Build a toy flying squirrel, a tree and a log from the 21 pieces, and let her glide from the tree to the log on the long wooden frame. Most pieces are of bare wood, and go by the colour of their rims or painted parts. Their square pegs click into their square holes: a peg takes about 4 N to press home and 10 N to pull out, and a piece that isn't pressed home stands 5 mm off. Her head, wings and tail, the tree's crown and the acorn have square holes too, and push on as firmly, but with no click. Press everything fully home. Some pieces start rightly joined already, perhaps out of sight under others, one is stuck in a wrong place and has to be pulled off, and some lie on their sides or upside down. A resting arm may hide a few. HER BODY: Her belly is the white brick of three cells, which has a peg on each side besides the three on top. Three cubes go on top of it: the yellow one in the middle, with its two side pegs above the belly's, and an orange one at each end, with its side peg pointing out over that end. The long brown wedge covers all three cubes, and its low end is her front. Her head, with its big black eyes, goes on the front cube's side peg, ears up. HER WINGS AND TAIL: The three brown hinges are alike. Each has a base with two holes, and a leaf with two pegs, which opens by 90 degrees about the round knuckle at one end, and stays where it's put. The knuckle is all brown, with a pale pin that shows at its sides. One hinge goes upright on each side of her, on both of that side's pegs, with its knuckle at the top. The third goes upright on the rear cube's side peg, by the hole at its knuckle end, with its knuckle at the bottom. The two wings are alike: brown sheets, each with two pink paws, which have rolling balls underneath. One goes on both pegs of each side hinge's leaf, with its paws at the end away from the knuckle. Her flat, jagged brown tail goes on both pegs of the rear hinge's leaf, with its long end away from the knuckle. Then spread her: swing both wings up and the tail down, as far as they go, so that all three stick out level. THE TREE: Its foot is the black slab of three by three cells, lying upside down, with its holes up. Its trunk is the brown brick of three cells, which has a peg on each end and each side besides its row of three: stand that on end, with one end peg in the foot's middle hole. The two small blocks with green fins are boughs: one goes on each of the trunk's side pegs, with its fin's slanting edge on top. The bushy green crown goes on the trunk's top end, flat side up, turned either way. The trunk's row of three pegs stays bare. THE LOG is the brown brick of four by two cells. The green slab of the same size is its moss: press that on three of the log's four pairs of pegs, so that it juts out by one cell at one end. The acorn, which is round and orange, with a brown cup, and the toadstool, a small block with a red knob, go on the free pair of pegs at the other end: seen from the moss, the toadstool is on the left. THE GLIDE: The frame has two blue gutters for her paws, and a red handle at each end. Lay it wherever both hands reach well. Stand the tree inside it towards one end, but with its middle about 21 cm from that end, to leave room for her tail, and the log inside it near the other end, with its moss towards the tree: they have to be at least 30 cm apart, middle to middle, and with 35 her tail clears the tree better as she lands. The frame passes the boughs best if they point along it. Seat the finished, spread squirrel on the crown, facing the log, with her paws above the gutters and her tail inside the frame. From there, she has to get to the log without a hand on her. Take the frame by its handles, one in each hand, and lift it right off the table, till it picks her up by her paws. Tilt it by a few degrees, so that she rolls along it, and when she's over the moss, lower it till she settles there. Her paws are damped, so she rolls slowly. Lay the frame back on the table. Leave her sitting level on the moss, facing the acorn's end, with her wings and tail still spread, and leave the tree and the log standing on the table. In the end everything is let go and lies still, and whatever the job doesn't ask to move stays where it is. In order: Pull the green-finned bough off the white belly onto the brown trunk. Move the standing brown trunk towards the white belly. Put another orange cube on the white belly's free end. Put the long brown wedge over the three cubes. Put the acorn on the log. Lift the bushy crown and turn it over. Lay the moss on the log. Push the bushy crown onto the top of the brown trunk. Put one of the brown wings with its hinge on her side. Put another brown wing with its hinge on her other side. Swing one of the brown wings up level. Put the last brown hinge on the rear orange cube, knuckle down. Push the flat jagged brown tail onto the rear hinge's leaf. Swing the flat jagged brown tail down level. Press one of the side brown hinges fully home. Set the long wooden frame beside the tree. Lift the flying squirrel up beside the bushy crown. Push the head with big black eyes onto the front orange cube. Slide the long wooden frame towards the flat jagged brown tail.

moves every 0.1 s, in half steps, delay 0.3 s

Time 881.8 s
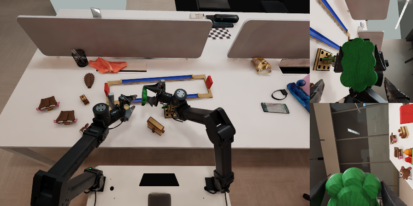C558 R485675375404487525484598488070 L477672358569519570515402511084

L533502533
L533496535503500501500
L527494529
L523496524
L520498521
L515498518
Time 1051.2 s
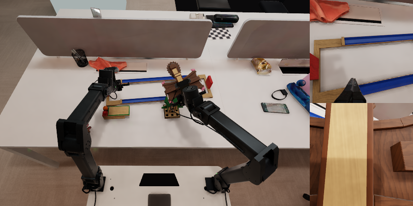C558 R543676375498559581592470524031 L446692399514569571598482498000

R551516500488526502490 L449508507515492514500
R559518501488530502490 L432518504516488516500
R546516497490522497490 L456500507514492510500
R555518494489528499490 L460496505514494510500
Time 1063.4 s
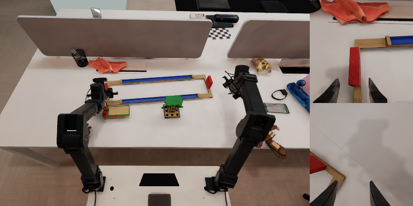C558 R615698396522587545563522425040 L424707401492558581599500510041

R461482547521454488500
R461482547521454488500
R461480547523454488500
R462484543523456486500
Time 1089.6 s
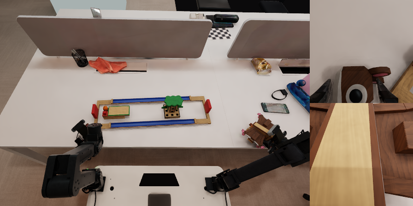C558 R656725331455570555577500564031 L401723338437558552563498578062

L506500504
L503500503
hold
hold
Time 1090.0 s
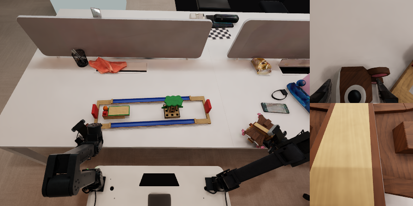C558 R656725331455570555577500564031 L401724338438559552563498577062

hold
L500500500500500500460
L500500500500500500460
L500500500500500500460
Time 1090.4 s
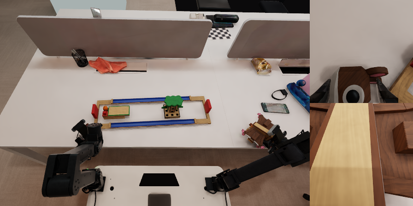C558 R656725331455570555577500564031 L401724339439559553564497577062

L500500500500500500460
L500500500500500500460
L500502500500500500460
hold
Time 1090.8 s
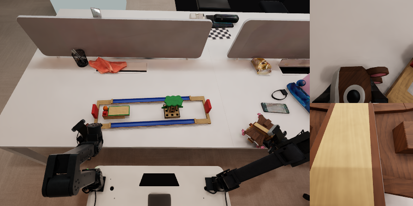C558 R656725331455570555577500564031 L401724339439559553564497577043

hold
hold
hold
R498484501 L500484500
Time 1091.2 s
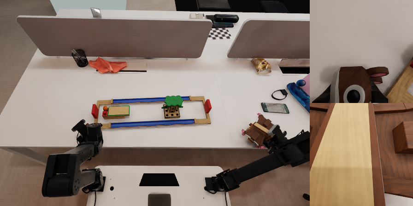C558 R656725331455570555577500564031 L401723339439558553564497577043

R498466501 L500468500
R491442511501498497490 L494444500494504500490
R482418523505498496490 L487432500485508501490
R469418546511496494490 L490448501478514499490
R461432560512494492490 L496470501476520498490
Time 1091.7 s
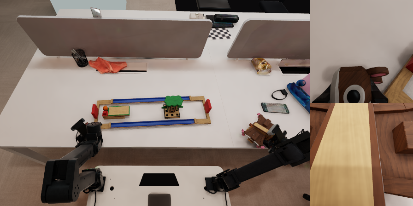C558 R656724331455572552576500565031 L401719339439559554564496577043

R458442567516492490490 L499478503476522498490
R473456545513498495490 L499484503487514498490
R471458546516498497490 L504482507489516498490
R463458553517496494490 L508478510489520498490
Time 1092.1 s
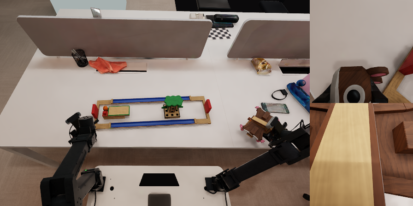C558 R651713340459576551571491570031 L399710340446566552572505569043

R452450569520490491490 L509472514488524496490
R464458550518494496490 L507482508490516497490
R464460544520496497490 L511484507490518497490
R455460549522494497490 L513480508490520497490
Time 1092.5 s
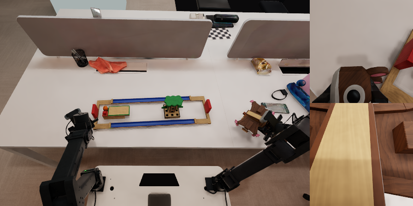C558 R645709349462577552566483573031 L400706342453571553579507560043

R444452566525488493490 L517472513490524497490
R458456550521492499490 L511480509495518498490
R457458542522492501490 L515482507494518496490
R447456543523492499490 L520478508494522494490
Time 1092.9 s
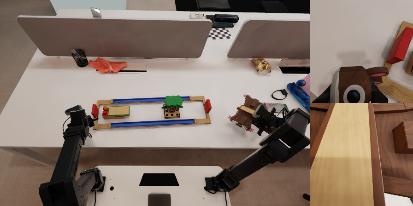C558 R637706356464575555561474575031 L403702344462575554586509550043

R434452554527488497490 L524470513494526494490
R455456543523490500490 L515482507495518498490
R456458538522490503490 L519482506494518496490
R443456538523488500490 L524478509496522495490
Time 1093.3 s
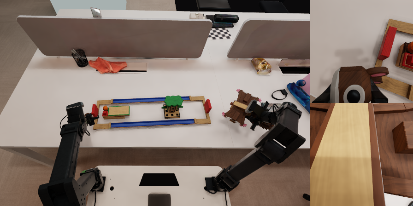C558 R628703363464573558555466576031 L406699346471578555592507538043

R425450547527484499490 L529470511497526492490
R448456535523488500490 L519480506496518495490
R451458529522490503490 L522480507496518495490
R441456531524488502490 L528478507498522494490
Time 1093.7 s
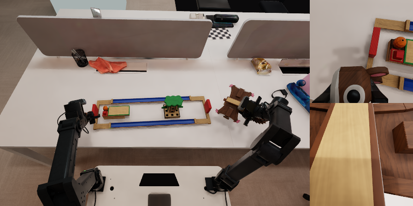C558 R621701368463570561550460577031 L409696347480580556596505527043

R424450537528484503490 L536472511499528492490
R448456528522488503490 L525480506498520494490
R448456522523486505490 L527480505498520494490
R436456522525484504490 L534476507497522492490
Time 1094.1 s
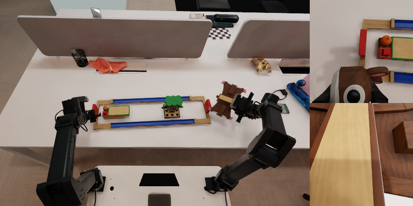C558 R609697373460565565543451576031 L414691349491582556599502513043

R417450524529480505490 L544472510499528492490
R443454519523486507490 L532482506500520494490
R446454514523486507490 L531482504500520494490
R434454512525484506490 L538476506499522492490
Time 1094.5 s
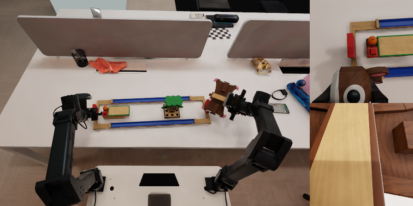C558 R598695376455560567537445575031 L419688351501583555600498500043

R415452512527478505490 L548470509501528489490
R443456511523484505490 L533480504501520491490
R445456506522484507490 L535482503501518491490
R435456501523482507490 L542476505501522491490
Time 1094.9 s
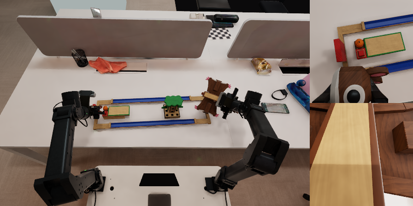C558 R588693377450554568534440573031 L424685352510583554599495489043

R417452499526478508490 L551472508501528489490
R441454501522484507490 L537480502499520492490
R446456497522484509490 L538482500499520490490
R435458490524482509490 L545478502501522489490
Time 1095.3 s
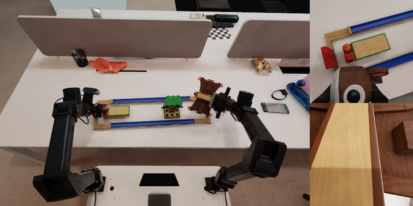C558 R575690377443547567528434570031 L431681353523582552596490475043

R419454485527478510490 L556474504502528487490
R442454492522482507490 L540480501501520491490
R448456490522484509490 L542480498501520489490
R440460480522482509490 L548478498500522487490
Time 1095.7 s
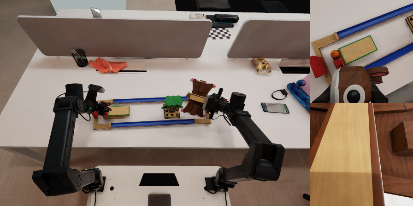C558 R566689375437541566525430568031 L437678354532581549592485465043

R425458473525478511490 L559474499499526485490
R448458484522484507490 L542482498501518489490
R451460481520484510490 L543482496501520489490
R443462471523482511490 L551478495500524487490
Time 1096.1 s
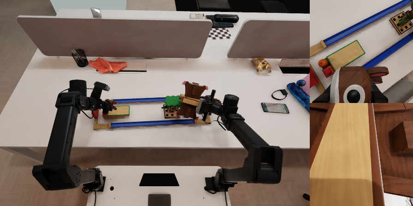C558 R555687371430534562521426564031 L445675355542580544586481453043

R431462460523478511490 L564476495499528485490
R454460476520484510490 L544482493498518488490
R464464481518486509490 L552480491497522486490
R464470476518486509490 L569476491497528484490
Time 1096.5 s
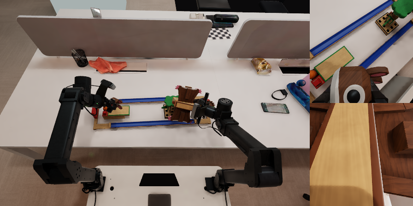C558 R544686365423527557518423561031 L453673355551577538578476443043

R466472476518486509490 L566478490499526484490
R482468489515492507490 L567480486497526484490
R494466500512496504490 L573478484495528485490
R497468503510498503490 L570480482495528485490
